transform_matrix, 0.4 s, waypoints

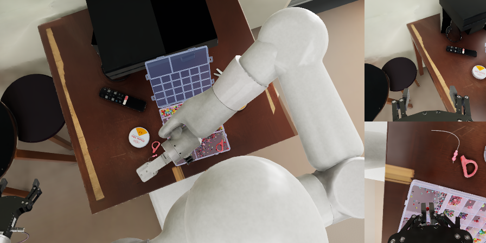R 205 32 36, -1 0 -100, 97 25 -1, 5. L 256 433 284, 75 -30 -59, -37 -93 -1, 71. Camera 132 61 1108, 15 -6 -99, -36 -93 0
right matrix: -0.255 0.967 -0.009 0.205 0.967 0.255 -0.003 0.032 0.000 -0.009 -1.000 0.036; gripper: 0.005
left matrix: 0.540 -0.373 0.754 0.256 -0.227 -0.928 -0.297 0.433 0.810 -0.011 -0.586 0.284; gripper: 0.071

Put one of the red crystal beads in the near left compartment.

right matrix: -0.263 0.965 -0.004 0.206 0.965 0.263 -0.005 0.035 -0.004 -0.005 -1.000 0.032; gripper: 0.000
